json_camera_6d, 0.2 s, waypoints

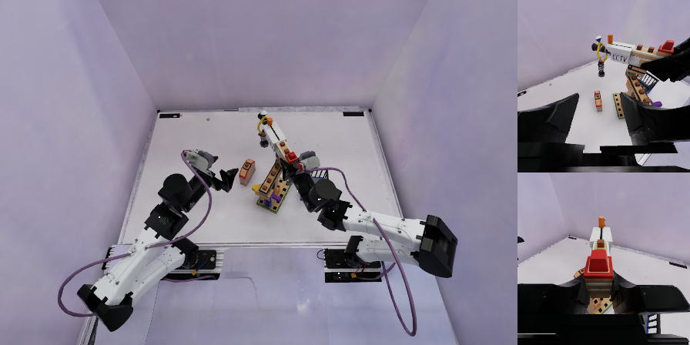R 94 -46 797, -39 -85 35, 92 -35 18, 31. L -109 -28 768, 56 -72 41, 83 47 -30, 81. Camera 953, -2 -51 -86
{"right": {"position": [0.094, -0.046, 0.797], "rotation": [0.027, -0.395, -0.918, 0.918, -0.353, 0.178], "gripper": 0.031}, "left": {"position": [-0.109, -0.028, 0.768], "rotation": [-0.019, -0.510, -0.860, 0.830, 0.471, -0.299], "gripper": 0.081}}

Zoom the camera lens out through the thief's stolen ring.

{"right": {"position": [0.102, -0.035, 0.819], "rotation": [-0.103, -0.436, -0.894, 0.963, -0.268, 0.020], "gripper": 0.000}, "left": {"position": [-0.109, -0.028, 0.768], "rotation": [-0.018, -0.521, -0.854, 0.830, 0.468, -0.303], "gripper": 0.082}}
